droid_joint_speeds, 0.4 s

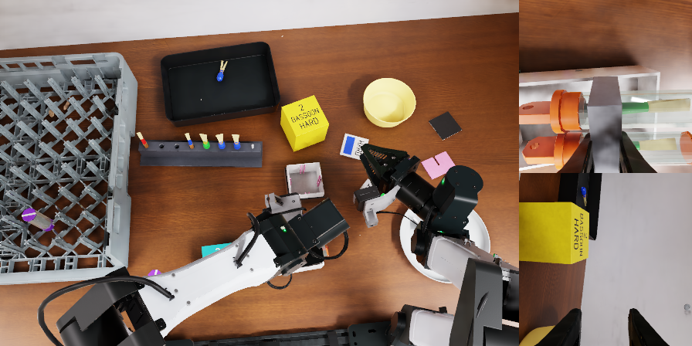R joints -18 82 17 48 -52 -102, 338 -214 148, 80 58 -18, 15 10 98, 30. L joints -61 99 67 -44 -6 -67, 180 -63 84, 18 -17 -97, 8 -98 19, 16. Camera 21 11 915, 36 -2 -93, -8 -100 -1

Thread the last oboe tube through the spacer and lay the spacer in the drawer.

[0.00, 0.00, 0.00, 0.00, 0.00, 0.00, 0.69, -0.02, 0.00, -0.02, 0.02, -0.01, -0.02, 1.00]
